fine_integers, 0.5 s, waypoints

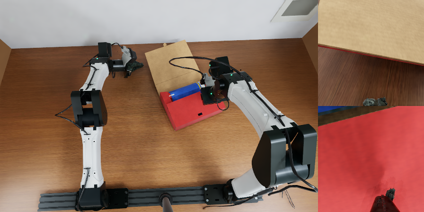R 374 -200 92, 22 2 -97, 12 -99 1, 0. L 590 93 39, 20 -92 -34, -98 -22 0, 0. Camera 68 20 797, 37 -1 -93, -4 -100 -1
37419,-20044,9165,-31079,-1916,-3556,0,59021,9326,3856,16489,-13229,11490,0

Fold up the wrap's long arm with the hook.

37419,-20044,9165,-31079,-1918,-3556,0,58838,9134,2896,16445,-13258,11390,0
